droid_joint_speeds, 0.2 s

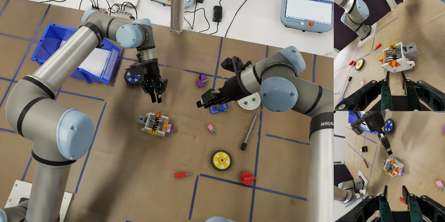R joints 79 -73 88 -78 -57 -45, 535 -193 250, -28 61 -74, 31 -67 -67, 38. L joints -101 -147 -47 -124 62 -162, 570 -8 103, -73 -35 -59, 4 84 -54, 28. Camera 256 -122 972, 30 7 -95, 22 -98 0

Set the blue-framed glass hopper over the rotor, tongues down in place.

[0.11, 0.22, -0.14, -0.23, -0.36, 0.23, 0.56, 0.00, 0.00, 0.00, 0.00, 0.00, 0.00, 0.68]
